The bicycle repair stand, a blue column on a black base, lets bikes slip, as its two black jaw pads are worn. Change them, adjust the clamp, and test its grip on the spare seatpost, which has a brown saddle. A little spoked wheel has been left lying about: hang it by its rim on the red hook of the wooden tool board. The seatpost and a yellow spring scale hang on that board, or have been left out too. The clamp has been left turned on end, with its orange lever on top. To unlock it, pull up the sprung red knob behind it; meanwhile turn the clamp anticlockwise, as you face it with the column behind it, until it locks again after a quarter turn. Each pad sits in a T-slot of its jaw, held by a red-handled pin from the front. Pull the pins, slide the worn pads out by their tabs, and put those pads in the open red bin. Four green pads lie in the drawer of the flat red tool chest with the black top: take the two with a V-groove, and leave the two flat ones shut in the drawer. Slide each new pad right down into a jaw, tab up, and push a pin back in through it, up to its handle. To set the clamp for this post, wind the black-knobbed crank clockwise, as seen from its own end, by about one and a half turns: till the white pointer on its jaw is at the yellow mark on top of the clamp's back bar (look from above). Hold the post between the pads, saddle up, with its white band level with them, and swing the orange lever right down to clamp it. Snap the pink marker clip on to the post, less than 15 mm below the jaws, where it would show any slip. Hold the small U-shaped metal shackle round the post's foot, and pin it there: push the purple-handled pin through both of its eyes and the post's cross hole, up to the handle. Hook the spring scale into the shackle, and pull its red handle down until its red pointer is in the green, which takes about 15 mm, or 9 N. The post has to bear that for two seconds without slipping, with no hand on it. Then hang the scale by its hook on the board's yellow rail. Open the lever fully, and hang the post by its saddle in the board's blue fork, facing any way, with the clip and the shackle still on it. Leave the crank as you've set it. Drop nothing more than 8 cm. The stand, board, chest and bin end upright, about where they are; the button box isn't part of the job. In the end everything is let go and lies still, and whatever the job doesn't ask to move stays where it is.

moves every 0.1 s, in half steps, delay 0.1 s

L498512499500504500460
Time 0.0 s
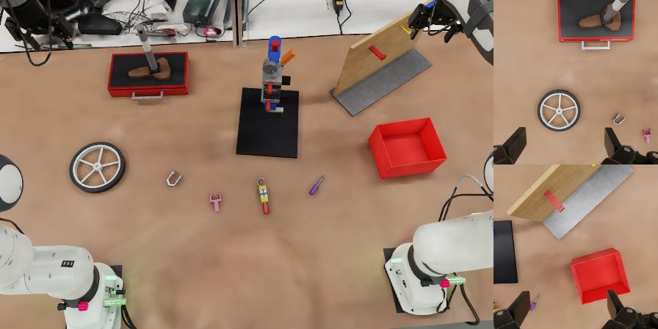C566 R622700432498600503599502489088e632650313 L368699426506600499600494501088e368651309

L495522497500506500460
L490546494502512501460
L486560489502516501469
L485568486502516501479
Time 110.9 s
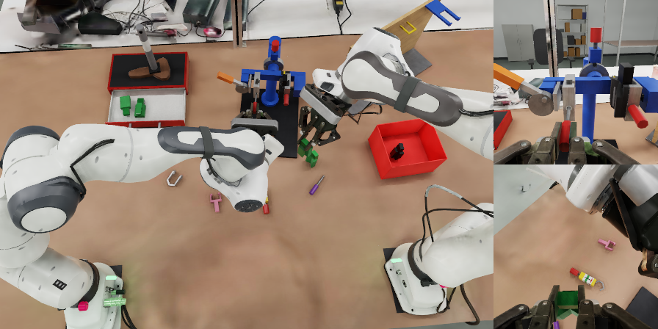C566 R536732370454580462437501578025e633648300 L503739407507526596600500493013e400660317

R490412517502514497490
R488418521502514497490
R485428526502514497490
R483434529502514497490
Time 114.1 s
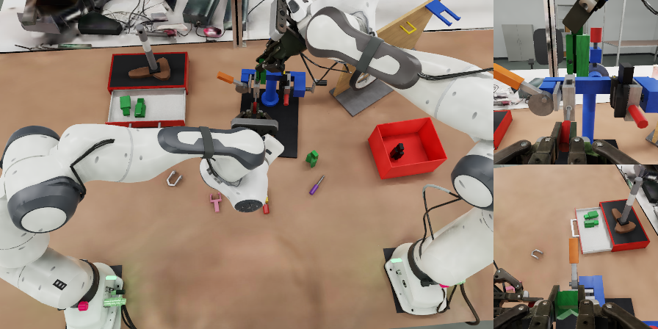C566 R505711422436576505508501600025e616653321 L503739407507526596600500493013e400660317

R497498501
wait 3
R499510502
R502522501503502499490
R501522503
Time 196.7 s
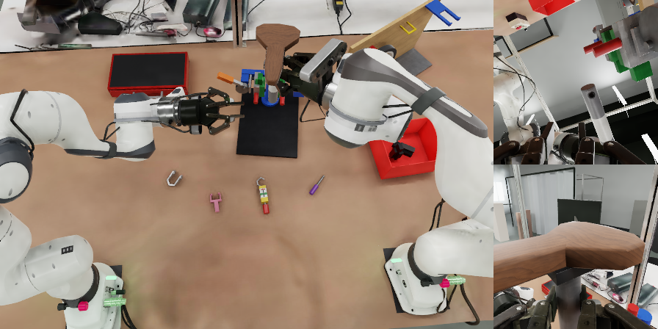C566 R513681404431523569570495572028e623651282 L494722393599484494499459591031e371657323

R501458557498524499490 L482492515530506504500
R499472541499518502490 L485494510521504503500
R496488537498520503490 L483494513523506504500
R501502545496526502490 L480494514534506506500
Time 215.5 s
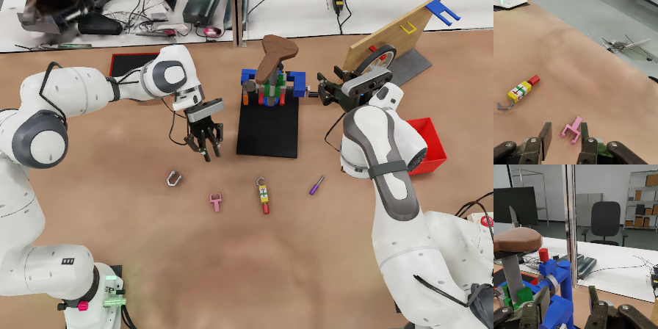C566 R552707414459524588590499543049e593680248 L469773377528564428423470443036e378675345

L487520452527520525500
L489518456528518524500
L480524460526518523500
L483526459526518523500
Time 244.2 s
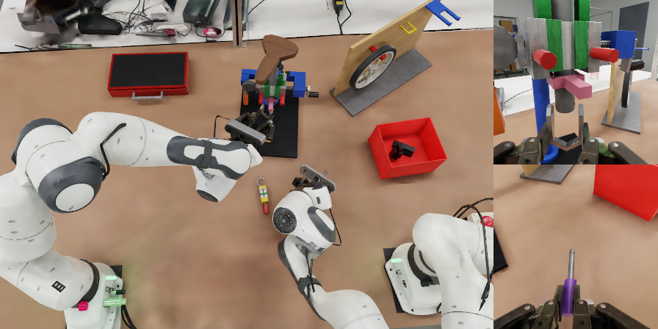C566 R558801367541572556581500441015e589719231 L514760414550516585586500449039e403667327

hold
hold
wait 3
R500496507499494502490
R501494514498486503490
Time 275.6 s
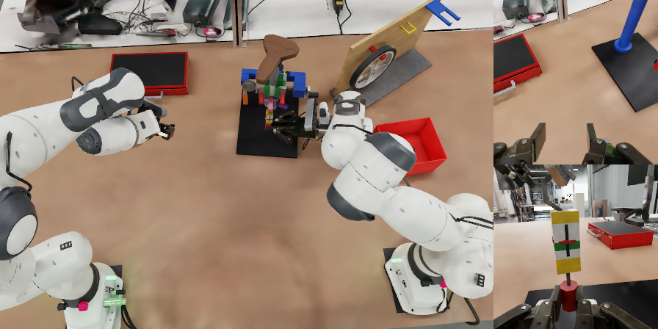C566 R515795422404520517518501598021e566694329 L432758403530577556588500453050e380649295

R500490500
R501486498
R501482498
R500482496
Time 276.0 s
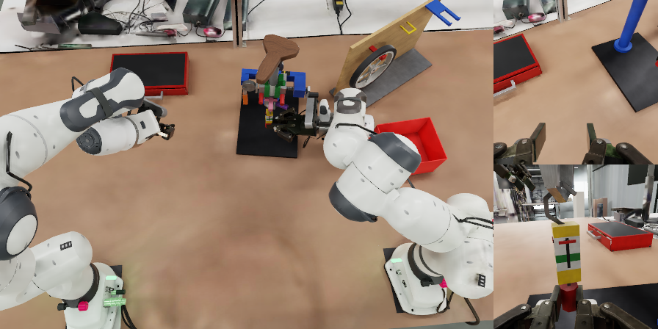C566 R516791422404521517518501598021e567691327 L432758403530577556588500453050e380649295

R500484493
R501494475
R501498459
R516502454
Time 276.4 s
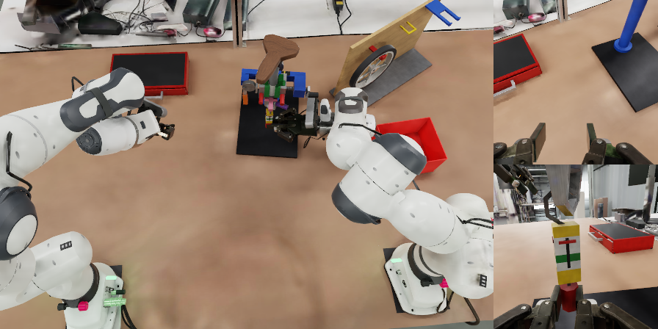C566 R515789419404521517518502598021e568688325 L432758403530577556588500453050e380649295

R529502459
R545502468
R548504471e500498496
R551504473e498502496
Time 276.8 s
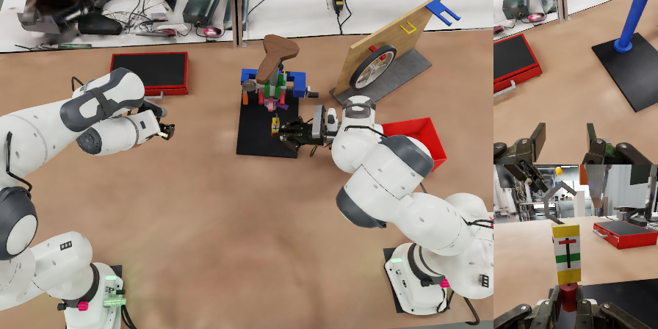C566 R522790411404522518518501598021e570684322 L432758403530577556588500453050e380649295

R550506472
R552502483498508496490
R556496496493518491490
R555490505492528486490
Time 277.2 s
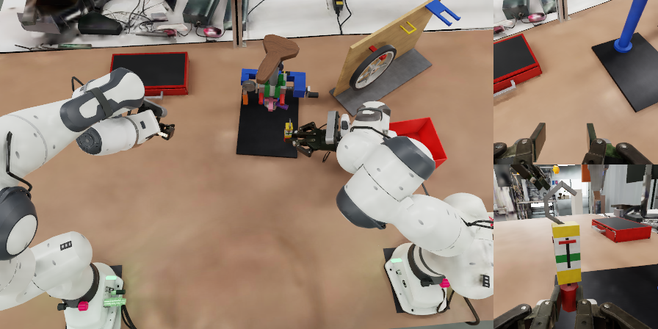C566 R533791407405524521522502597021e570683320 L432758403530577556588500453050e380649295

R552490506491534483490
R554492507490536482490e527452435
R558492509490534482490e530458439
R557492511491534483490
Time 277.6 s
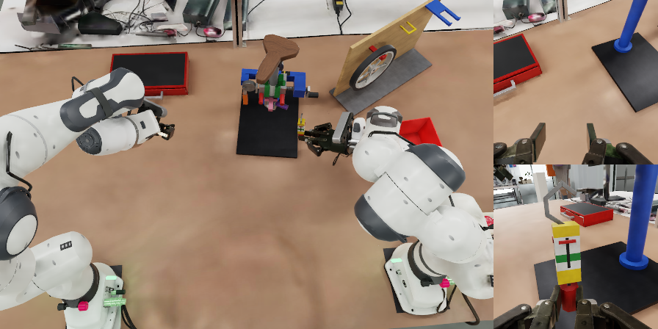C566 R546790409416536541546505589021e577672311 L432758403530577556588500453050e380649295

R557492511491534483490
R556490508490532485490
R548488510491526488490
R535492507493518491490
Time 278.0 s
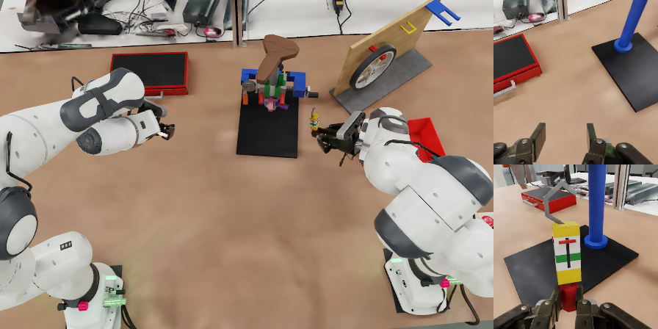C566 R558788412433548557566504575021e583666302 L432758403530577556588500453050e380649295

R527492505496514495490
R526492504497510498490
R521492503497508498490
R517494503497506498490
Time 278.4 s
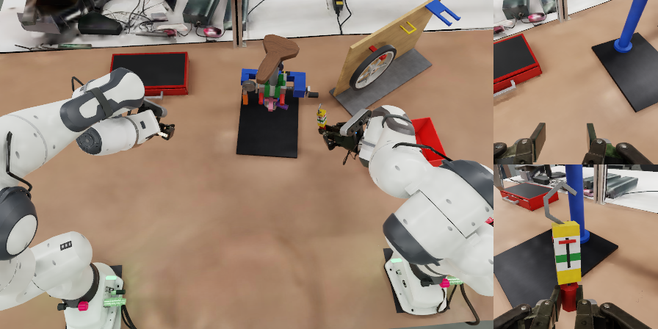C566 R564786413440552561573504568021e586663299 L432758403530577556588500453050e380649295

R513494501497506498490
R512496500
R513496501497504498490
R515496502497506498490
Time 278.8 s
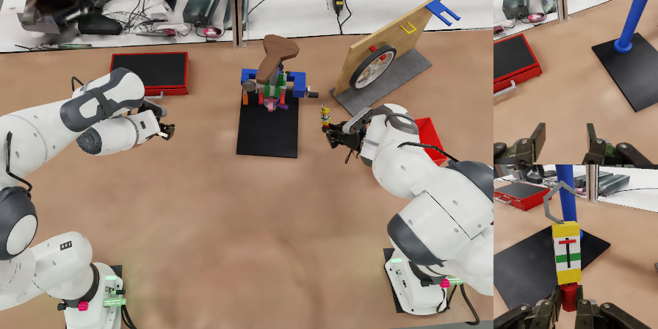C566 R567785414443553563576504565021e588662298 L432758403530577556588500453050e380649295

R509496501
hold
hold
hold
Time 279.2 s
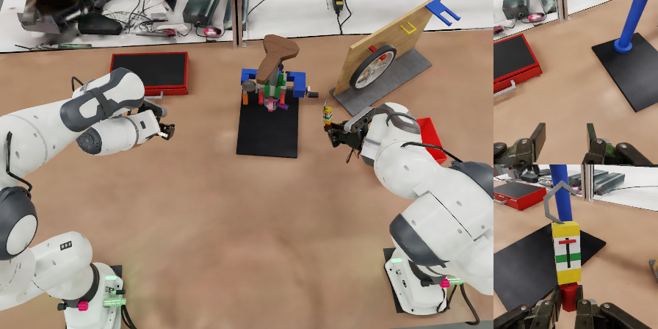C566 R568785414445554563577504563021e589661297 L432758403530577556588500453050e380649295

hold
R526486507495506501490
R552472515491514504490
R548472513493512503490
R551466512491510507490
R563456515487512511490
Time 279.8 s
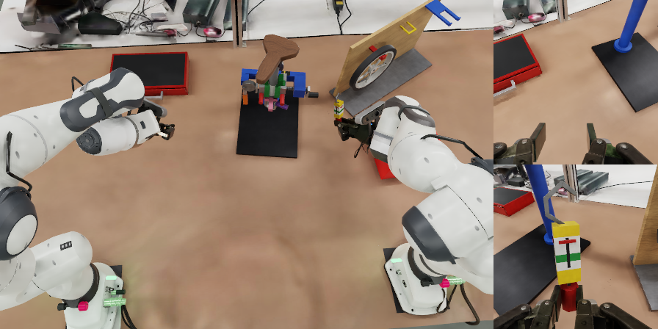C566 R577780417449556565582510556021e595658298 L432758403530577556588500453050e380649295

R580442527487510518490
R577446527489504522490
R568458527493498519490
R559466526498496515490
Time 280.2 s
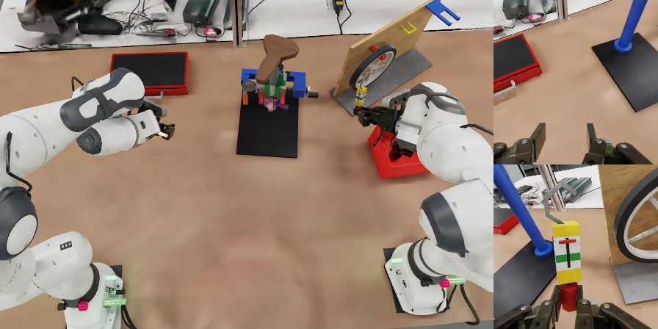C566 R593769423446555564583525549021e603654299 L432758403530577556588500453050e380649295

R537478520500496512490
R541484525502492513490
R546488532504488512490
R539490528504492509490
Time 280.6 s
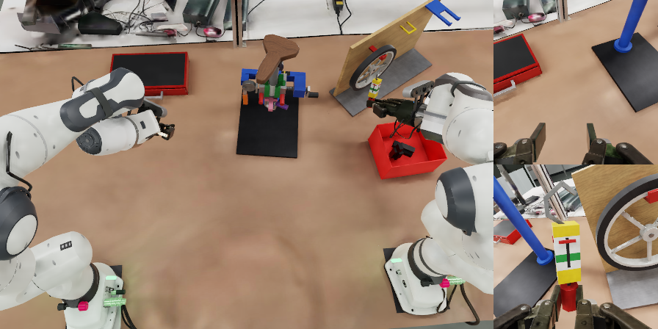C566 R603765428439550561579532553021e612652306 L432758403530577556588500453050e380649295

R536502529507488509490
R527508533510480506490e631504558
R546514551517476510490
R558534551520476510490
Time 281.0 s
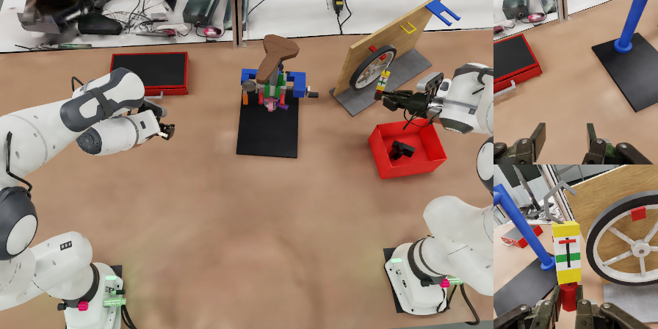C566 R611765435429542557570533563021e634652317 L432758403530577556588500453050e380649295

R538530546522472506490e667564563
R531522549520472502490e635572551
R539524551520474505490
R541534548521472508490
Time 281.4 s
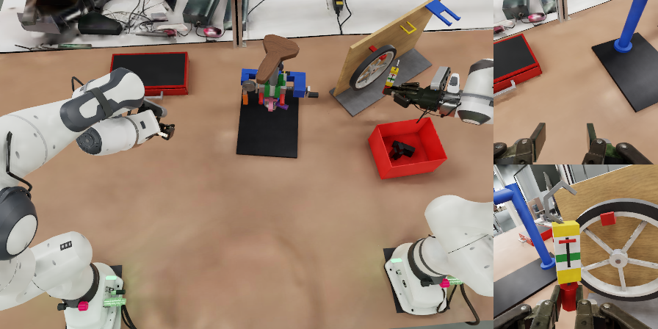C566 R620771444417530548555525580021e668665332 L432758403530577556588500453050e380649295

R537530548519472507490
R541524552519474504490
R539516551517478503490
R539514551515480502490
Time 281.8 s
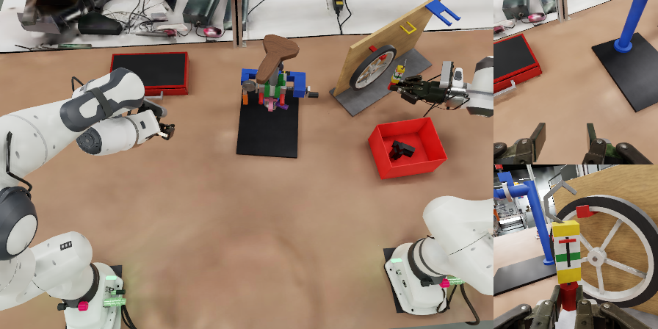C566 R629778454408520535538515591021e683683342 L432758403530577556588500453050e380649295

R542510551513484501490
R544504552511488502490
R544498552507492500490
R544496552505494496490
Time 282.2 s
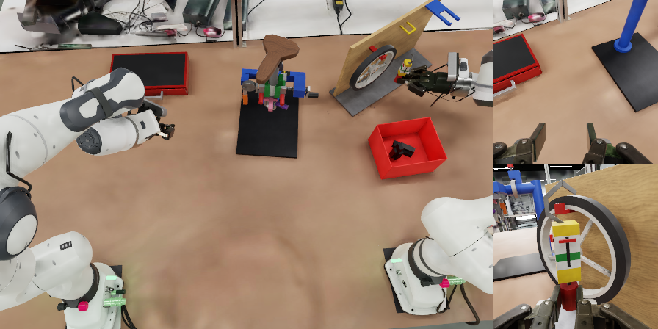C566 R638781464405516528529506596021e687697350 L432758403530577556588500453050e380649295

R538490549503496495490
R533486543503500495490
R527490533
R515492518
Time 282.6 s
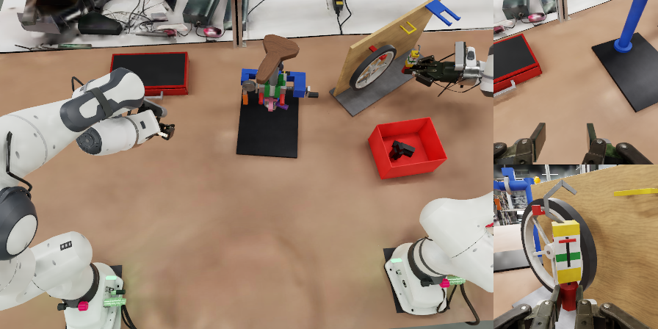C566 R646780473406519527528503596021e687705355 L432758403530577556588500453050e380649295

R511492516499500497490
R511492516
R515490518
R511492513501500498490
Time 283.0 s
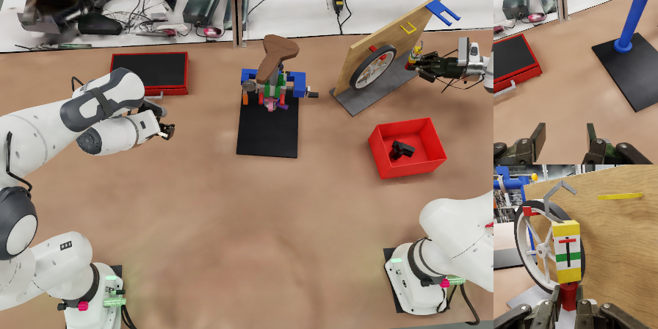C566 R648779477406521528529503596021e686706356 L432758403530577556588500453050e380649295

R509496512
R507492511
R508492514501502498490
R509494512
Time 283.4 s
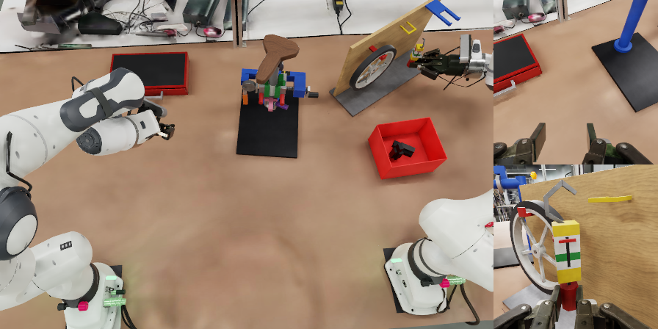C566 R650778479407522528529502596021e686708357 L432758403530577556588500453050e380649295

R507494509
R501494505
R499496502
R500496500
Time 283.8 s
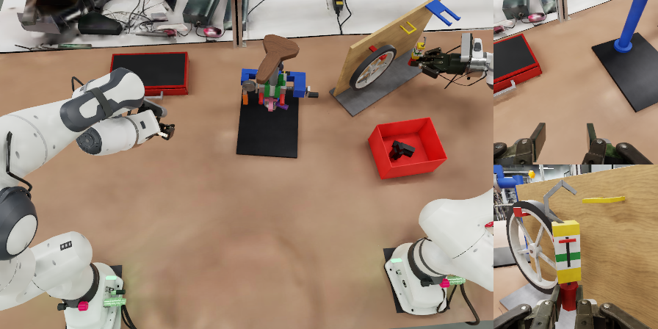C566 R651778480407523529530502595021e685709358 L432758403530577556588500453050e380649295

R500494500
R500496500
hold
hold
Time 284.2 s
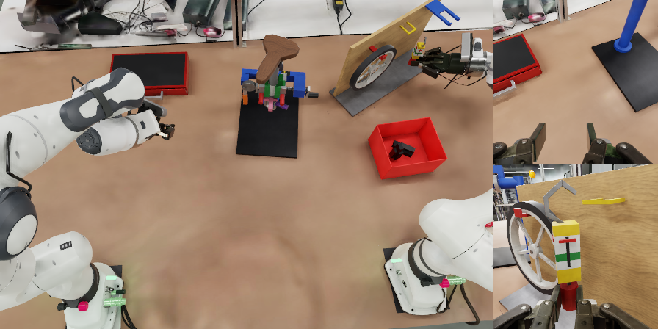C566 R651778480407522529530502595021e685709358 L432758403530577556588500453050e380649295

hold
R494498506
R489498510501500503490
R480498521503502507490
R476498528505504510490
R474500531505504510490
R476498532505502508490
